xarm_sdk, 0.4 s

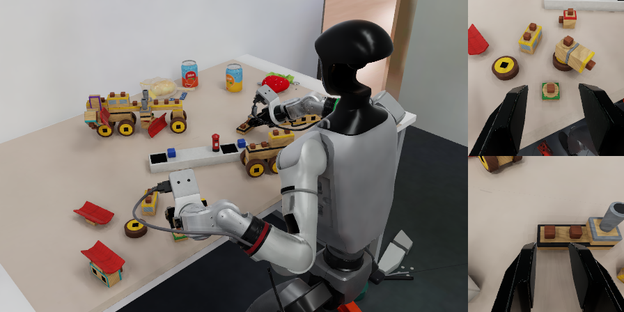R 438 -132 50, 84 22 -50, 26 -97 1, 29. L 155 322 117, 82 -30 -49, -34 -94 0, 46. Camera -525 738 754, 65 -54 -54, -64 -77 -1
right.set_servo_cartesian([437.9, -131.5, 50.4, 179.1, -60.0, 15.6])
right.set_gripper_position(297)
left.set_servo_cartesian([154.7, 321.7, 117.1, 179.6, -60.4, -19.7])
left.set_gripper_position(467)

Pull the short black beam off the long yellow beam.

right.set_servo_cartesian([431.0, -131.8, 53.4, 179.2, -60.0, 15.7])
right.set_gripper_position(291)
left.set_servo_cartesian([153.7, 321.1, 91.6, 180.2, -60.4, -19.8])
left.set_gripper_position(471)
